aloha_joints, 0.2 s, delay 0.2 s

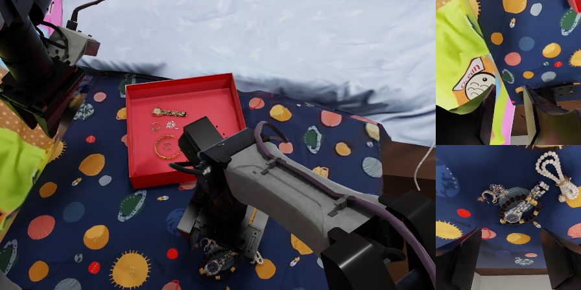R joints 40 92 59 -55 -1 56, 176 -41 51, 1 5 -100, -28 -96 -5, 74. L joints 1 101 102 -86 -1 23, 300 254 192, 8 1 -100, -36 -93 -4, 35. Camera -47 -71 708, 55 7 -83, 12 -99 0
[0.024, 1.764, 1.776, -1.508, -0.011, 0.396, 0.40, 0.690, 1.599, 1.023, -0.954, -0.025, 0.971, 0.85]

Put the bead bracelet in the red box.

[0.039, 1.726, 1.776, -1.499, -0.007, 0.383, 0.40, 0.694, 1.615, 1.010, -0.968, -0.006, 0.984, 0.85]
